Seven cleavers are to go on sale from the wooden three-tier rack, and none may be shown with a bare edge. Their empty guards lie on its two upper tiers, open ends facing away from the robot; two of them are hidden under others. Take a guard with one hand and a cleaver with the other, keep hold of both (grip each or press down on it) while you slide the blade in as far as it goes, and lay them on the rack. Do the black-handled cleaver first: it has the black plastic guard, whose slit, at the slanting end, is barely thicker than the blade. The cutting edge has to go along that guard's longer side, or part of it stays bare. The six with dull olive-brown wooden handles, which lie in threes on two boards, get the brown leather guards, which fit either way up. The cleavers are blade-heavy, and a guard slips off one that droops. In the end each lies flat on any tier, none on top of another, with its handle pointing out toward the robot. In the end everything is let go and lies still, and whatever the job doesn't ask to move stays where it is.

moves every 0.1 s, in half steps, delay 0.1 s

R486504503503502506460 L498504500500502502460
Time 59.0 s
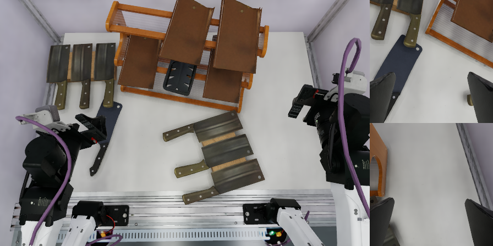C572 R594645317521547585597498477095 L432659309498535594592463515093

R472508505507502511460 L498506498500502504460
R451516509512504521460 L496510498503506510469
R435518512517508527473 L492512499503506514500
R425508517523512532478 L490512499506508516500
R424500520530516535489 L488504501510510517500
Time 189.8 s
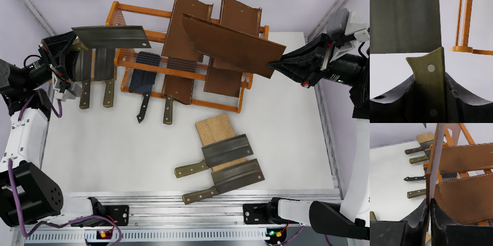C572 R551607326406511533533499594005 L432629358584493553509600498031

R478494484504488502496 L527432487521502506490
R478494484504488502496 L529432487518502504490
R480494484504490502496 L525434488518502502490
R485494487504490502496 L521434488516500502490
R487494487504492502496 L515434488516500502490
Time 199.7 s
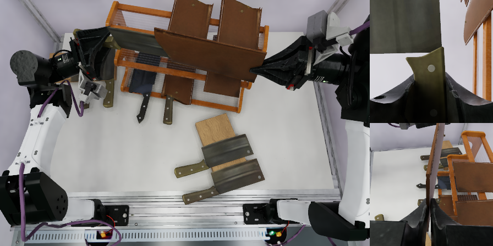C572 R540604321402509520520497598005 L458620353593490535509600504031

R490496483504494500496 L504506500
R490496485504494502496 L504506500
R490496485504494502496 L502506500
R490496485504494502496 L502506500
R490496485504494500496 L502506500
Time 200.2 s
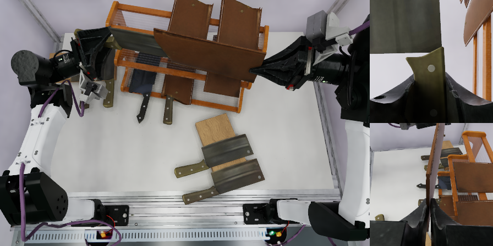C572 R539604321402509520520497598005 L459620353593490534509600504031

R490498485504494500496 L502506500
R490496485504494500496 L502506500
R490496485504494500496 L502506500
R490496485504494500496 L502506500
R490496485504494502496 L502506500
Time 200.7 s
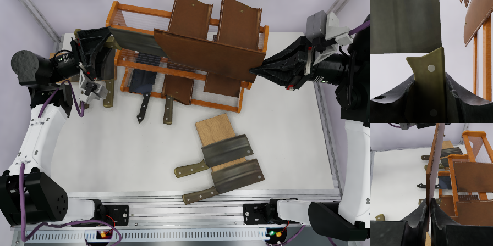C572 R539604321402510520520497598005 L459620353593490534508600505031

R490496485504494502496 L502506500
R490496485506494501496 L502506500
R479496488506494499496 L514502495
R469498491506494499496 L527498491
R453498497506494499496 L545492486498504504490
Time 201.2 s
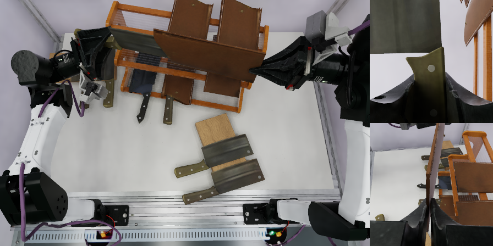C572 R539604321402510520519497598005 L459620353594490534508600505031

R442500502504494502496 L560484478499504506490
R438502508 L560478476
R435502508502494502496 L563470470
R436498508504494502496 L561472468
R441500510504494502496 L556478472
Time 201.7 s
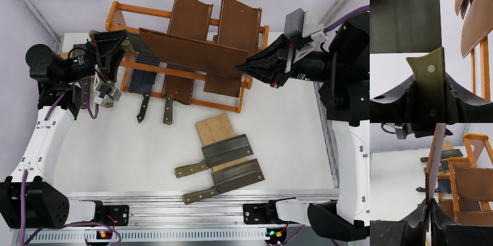C572 R531605323403511520519497598005 L469620350595493532506600504031

R452500505504494502496 L540482478
R458496500504494504496 L532482479
R462492498506494503496 L530480477
R463492496506494503496 L526478477
R465494495506492503496 L524480478
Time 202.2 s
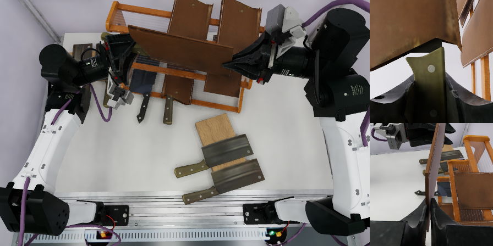C572 R524606325403511520520497598005 L477619348594494533505600504031

R467494495506492501496 L522482480
R469496493504492502496 L518484482
R473494491506492501496 L516484480
R473492489506492501496 L516482480
R479492486506492501496 L512480479504504498490
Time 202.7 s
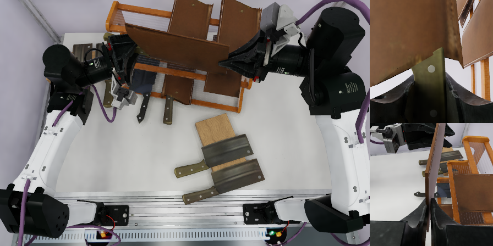C572 R523606327403511520520498598005 L478620348594495535505600503031

R484490483506492501496 L506480481504504498490
R486490481506492501496 L504480482506506497490
R486490481506492501496 L504480482506506497490
R486490483506492501496 L504480480504506498490
R486490481506492501496 L504480482506506497490
R486490481506492501496 L504480480506506497490
R486490481506492501496 L504480480506506497490
R486490481506492501496 L504480480506506497490
R486490481506492501496 L504480480504506498490
R486490483506492501496 L504480480504506498490
R486492483506492501496 L504482482504506498490
R488492483504492502496 L506482481504506498490
R488492483504492502496 L506484481504506498490
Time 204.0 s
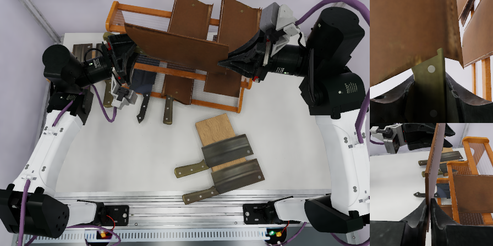C572 R523606327403511520520497598005 L478619349593494535505600504031

R488494483504492502496 L506484481502506498490
R488494483504492502496 L506484481502506498490
R488494483504492502496 L506484481502506498490
R488494483504492502496 L506486481502506498490
R488494483504492502496 L506486481502506498490
R490494485504494502496 L506486481502506500490
R492496485502494502496 L508488483502506500490
R495498486 L510492483500506498490
R495500488 L511494485500506498490
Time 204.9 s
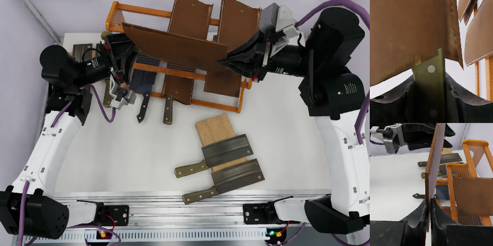C572 R522605326402510520519495598005 L477618348593494536505600505031

R495500488 L511496485500506500490
R495500488 L511496485500506500490
R495500488 L511496485498506500490
R495500488 L511496485498506500490
R495502488 L511496485498506500490
R495502488 L511496485498506500490
R495500488 L511498485498508500490
R495502490 L511498487498506500490
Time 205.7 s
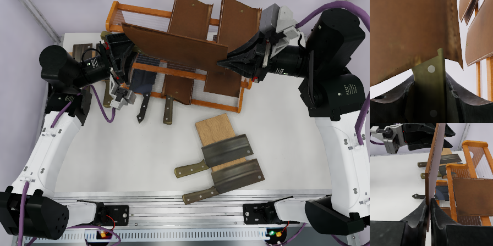C572 R522605326402509520519494598005 L477617348593493536505600506031

R495502492 L511500489498506500490
R495502492 L511500489498506500490
R495502492 L511500489498506500490
R495502492 L511500489498506500490
R495504492 L511500489498506500490
R495502492 L511500491498506500490
R495502492 L509500491498506500490
R495502492 L509500491498506500490
R495502492 L509500491498506500490
R495504492 L509500491498506500490
R495502492498496500540 L509500491498506500490
R495502492498496500540 L509500491498506500490
R498504496498496500540 L509500493
R520506520498510498515 L492498503
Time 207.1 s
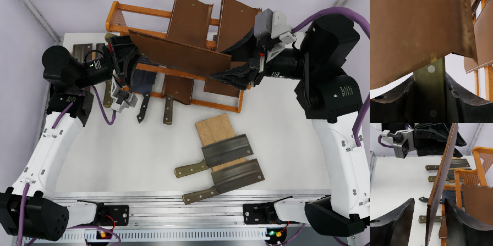C572 R518604321401508511511494599043 L480618345595494530505600504031

R527508533498518498511 L479496512500492498490
R530508537498520496505 L477496514502490498490
R530510539496522496500 L477496516502490498490
R532510539496522496500 L477496516502490498490
R532510539496522496500 L477496516502490498490
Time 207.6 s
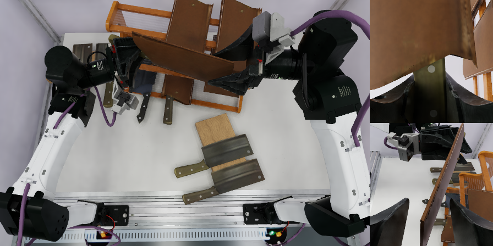C572 R517604320401508508508494600055 L482618344596494528505600504031

R530510539496522496500 L475482514506488497490
R530510539496522496500 L475470510512488497490
R540510536496522496500 L473470513512486497490
R548508536496522496500 L473470513512486497490
R563506530496522496500 L466474517510486497490
R577506523498522496500 L458478522510486497490
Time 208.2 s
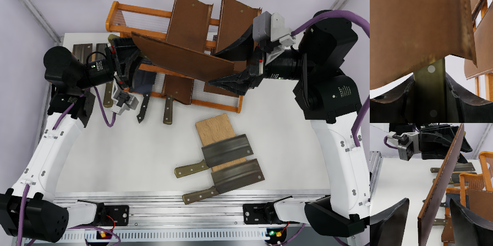C572 R518604320401507508507494600055 L482617343596494528505600505031

R586506516498522496500 L446484527508486497490
R587506510498520496500 L437486530506486497490
R592508521496526496500 L434488521499482492490
R596514537493530495500 L439488510492478485490
R592520553495538492500 L447490489485474473490
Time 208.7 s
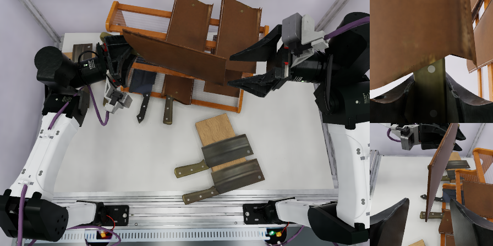C572 R529601318401506511511492599055 L477615344595493530506600505031

R582524560497540490500 L447492475479470466490
R569522564505544487474 L446490465476466458490
R563522570509548485474 L446488461475464454490
R558522581512552481481 L445494455475462450490
R557524585516556478500 L447502453473462446490
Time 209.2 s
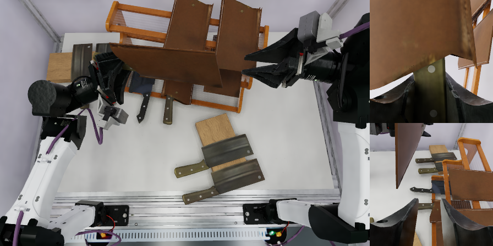C572 R536603323403508522521488597030 L472616333590483539522597492031

R553524589518558476500 L449510449473464446490
R549524590520560474500 L449512451473464446490
R546522576514552479500 L450508477480468456490
R544522578516552476500 L448512481478468458490
R546522584520554476500 L446522481476466456490
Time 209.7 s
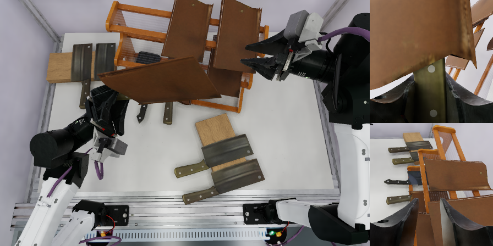C572 R537605331409514539535476591030 L470619316582470549544588480031

R546520578516550478500 L449530491476468462490
R544522582518550476500 L450538481472468465490
R547520586522554474500 L448540481468466465490
R548518580518550476500 L449544497469468469490
R545522586520552474500 L449558493463468471490
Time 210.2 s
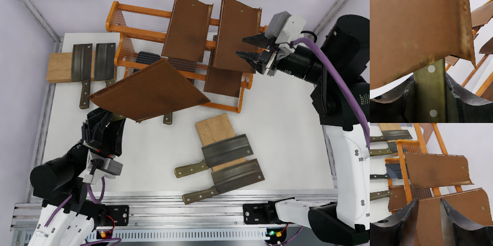C572 R534606336416518552543463582030 L467622304572463558560575473031

R547524594522554474500 L445566495459466472490
R549524588518550476500 L450564507462468478490
R545530594518552474500 L452582505454468480490
R548532600519556472500 L450580501454468480490
R549530590516552476500 L455572510460468484490
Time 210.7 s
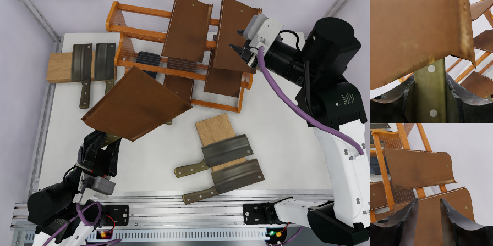C572 R531607342425519563547449572030 L462629295564465568571562466031

R547530590518554474500 L456584506454470486490
R549526594519556472500 L452588505453468489490
R551520585518552476500 L457578510459470490490
R549522588520554474500 L456578504457470490490
R551522589521556472500 L454578504455468490490
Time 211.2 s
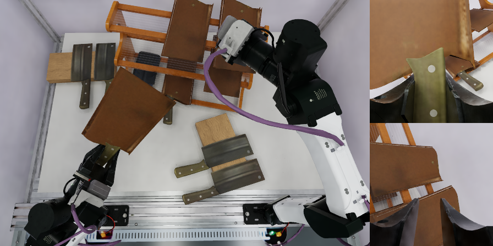C572 R527610349437520575549436559030 L458643288557480580578545455031

R554516579520552476500 L459562510463470494490
R550520580520552476500 L460560506461470492490
R552520581522556474500 L460554506461468490490
R551518585525560471500 L463554508456464486490
R545520586527560469500 L469550507456464484490
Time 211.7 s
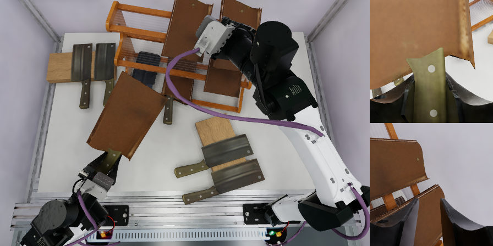C572 R524612356448517584548425545030 L455660286551503586581532451031

R548522584525562469500 L480534524456460484490
R554518579525562469500 L494522539456454484490
R557510571525562471500 L518502559460454484490
R559504565526560475500 L535486569466456481490
R565496552520552482500 L526468562484462479490
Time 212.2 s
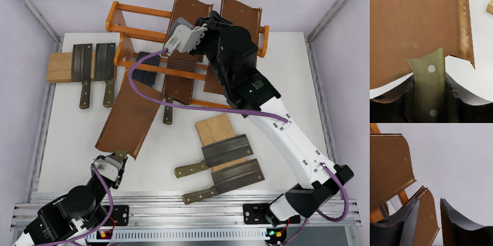C572 R518616364465512593540412527030 L456674287538534586588515455031

R569490546519548486500 L526450564496466478490
R570488541517544488500 L521440566506466477490
R566488538515542490500 L521428570510468477490
R560496536511540493500 L521428572512468479490
R560500534509538493500 L517440567513472485490
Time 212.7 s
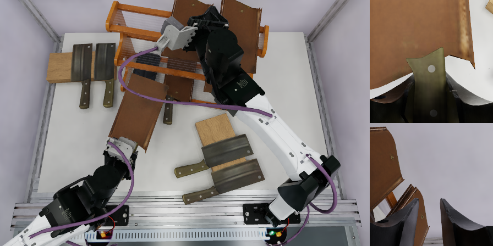C572 R517616368475506597535407514030 L463675292531547583592505462031

R561496532508536495500 L510448561513474487490
R565492530508534495500 L504446558517476488490
R565490528508534497500 L504442560517476488490
R563490528508532497500 L506442560517476488490
R561494528506532497500 L506444560517476490490
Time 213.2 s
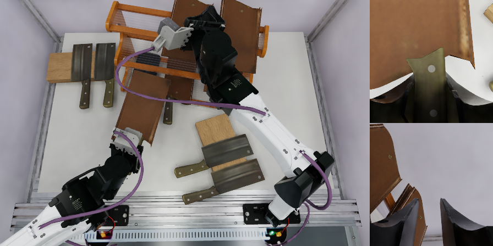C572 R516617369479504598532406511030 L467675295528550582594502466031

R559496528506532497500 L502446558517478490490
R561496526504532500500 L497450553519478492490
R561494526504530500500 L493450551519480492490
R563494524504530502500 L493450547519480492490
R563492524504528502500 L493450547520480494490
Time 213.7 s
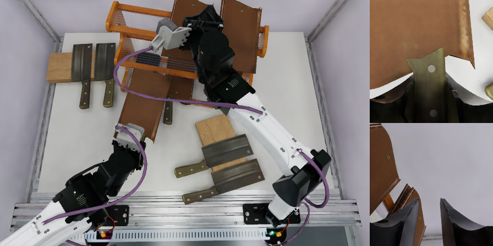C572 R516617369480503598531405509030 L468674297528551581595500468031

R563494524502528502500 L493452547520482494490
R563498524502528500500 L491452547520482494490
R563498524502528500500 L490454545520482496490
R563498524502528500500 L490454545520482496490
R563498524502528500500 L492454545520482496490
R563498524502528500500 L492454545520482496490
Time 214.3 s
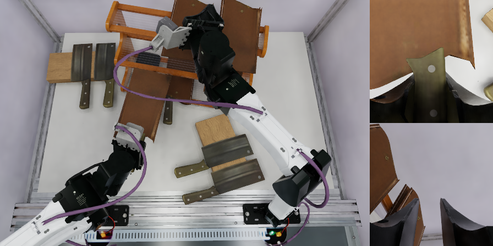C572 R516617369481502598531405508030 L468674297527551582595499469031

R558498520502526500500 L492454545520482496490
R550498517500522500500 L492454545520482496490
R539498510500518502500 L492454545520482496490
R524498504500512502500 L492456543520484494490
R520500502500510500500 L489462535518486494490
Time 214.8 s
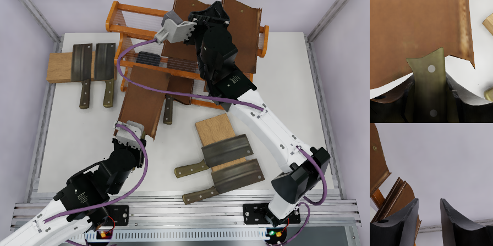C572 R521616372488501599532405505030 L468672299525549583596499471031

R518502502500510500500 L492472523514490497490
R516502502500508500500 L495480515510494499490
R516504502500508500500 L497484510508496499490
R516504502498508500500 L499484510508498499490
R516506502498508500500 L499484510508498499490
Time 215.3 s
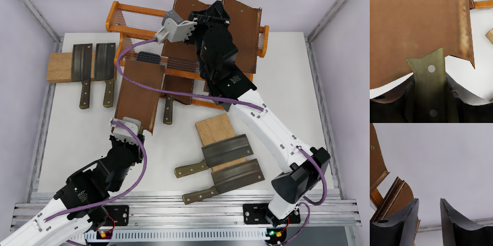C572 R521616372489500599532405504030 L467670301522546586597499475031

R516506502498508500500 L499484510508498499490
R516506502498508500500 L499486508508498499490
R516506502498508500500 L499486508508498499490
R516506502498508500500 L499486508508498501490
R516506502498508500500 L499486508506498501490
R514506503498508500500 L499486508506498501490
R510506503 L501486508506498499490
R508504501 L499490508506500501490
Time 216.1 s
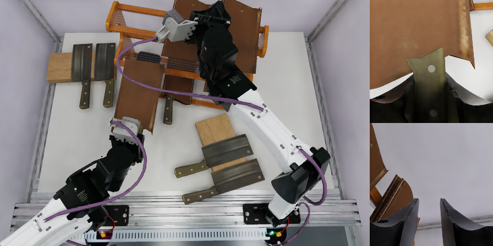C572 R522616372491500600532405503030 L467669302522545586597498476031

R506504501 L499492506506500501490
R504502502 L499492506506500501490
L499492506
L499492506
L499492506
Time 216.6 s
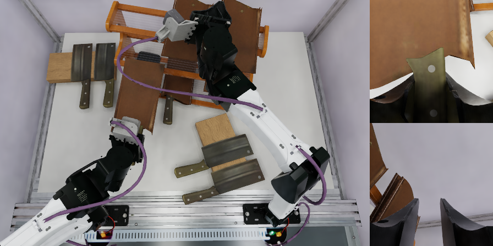C572 R522616372492501600532405503030 L467669302522545587597499475031

L499492506
L498494504
L498498502
hold
R500504500
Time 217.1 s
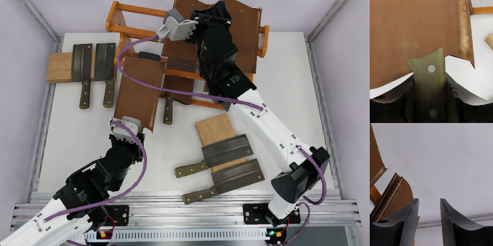C572 R523616372492500600532405503030 L468668303522543587597500475031

hold
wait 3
L497504512492498503490
L496504522486498503490
L495504535478500506490
L500504536474504505490
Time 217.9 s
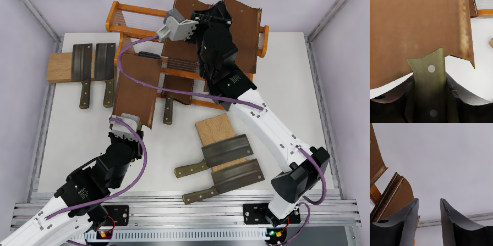C572 R523616372492501600532405503030 L466668305519544588598500479031

L510506539478508504490
L518510544482510502490
L527510550486512501490
L530506557490512499490
L531500567492512497490
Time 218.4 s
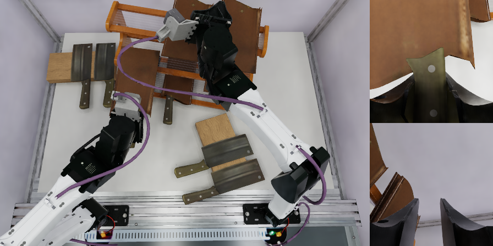C572 R523616372492501600532405503030 L465670316514555583598502481031

L533492575493510495490
L536488585495510494490
L539488589495510492490
L535490571495510492490
L527488574495510492490
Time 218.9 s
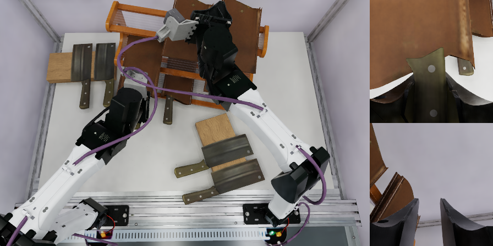C572 R523616372492501600532405503030 L468671330514558580598503481031

L522486576495510492490
L519484568497510494490
L511492573497510494490
L505498572495510494490
L506498558497510494490
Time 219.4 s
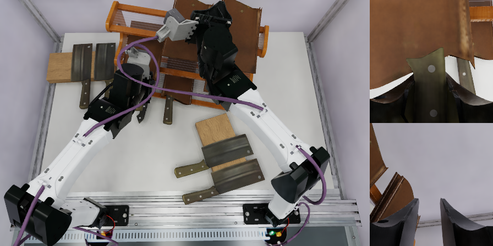C572 R523616372492501600532405503030 L469670345514560579598502481031

L503502556497510494490
L502508546495510494490
L508512543495512492490
L510522539493510493490
L512532519491510495490
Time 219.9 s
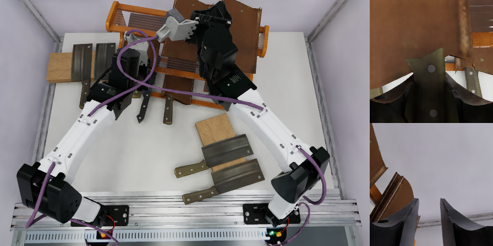C572 R523616372492501600532405503030 L467673356513561578598502481031

L517530508491510495490
L520518504493510493490
L518514502495510492490
L518514502495510492490
L516516502495508492490
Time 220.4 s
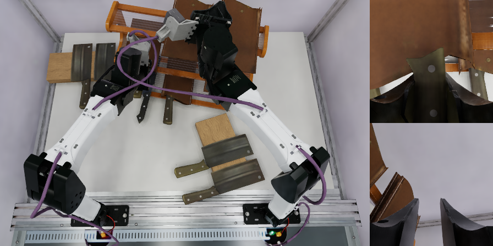C572 R523616372492501600532405503030 L466679357513565575598502480031

L516518502495508492490
L514518497493508493490
L511516491491508493490
L511518485489508495490
L511518485489508495490
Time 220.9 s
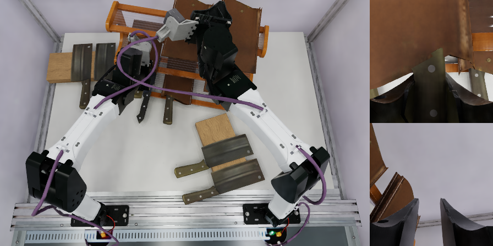C572 R523616372492501600532405503030 L467680358514566574598502480031

L511516485489508495490
L511516485489508495490
L511516485489508495490
L511516485489508495490
L511516485489508495490
L509516487489508495490
L505514489492506497490
L501512492494502499490
L501512492494502501490
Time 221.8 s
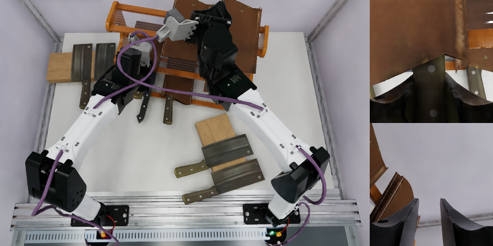C572 R523616372492501600532405503030 L468681357517567573597500478031

L501512492494502501490
L501512492494502501490
L501512492494502501490
L501512492494502501490
L501512492494502501490
L501512492494502501490
L501512492494502501490
L501512492494502501490
L501510492494502501490
L501510492494502501490
L501510492
L501510492
L501510492
L501510492
L501510492
L501510492
L501510492
L501510494
L501512494
L501512494
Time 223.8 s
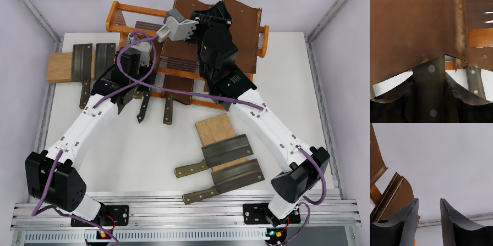C572 R523616372492501600532405503030 L468681357517567572597499477031

L501512494
L501512494
L500508496496500500523
R500498498 L500506496498500500523
R500498496498502496500 L499502494498500500521
R499496494 L496494496
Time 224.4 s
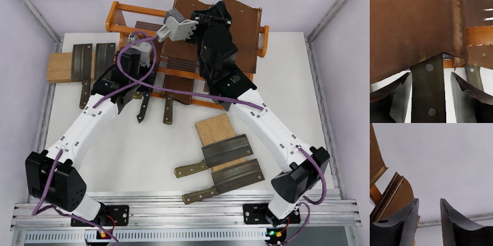C572 R523617372492501600532405503030 L468681356519568571597499476052

R501494492497504494500 L493478487
R499488488497504494500 L490462475
R497484486497504492500 L486438459
R494482482497504492500 L483412447506496499500
R492486485497502492500 L482410456510494499500
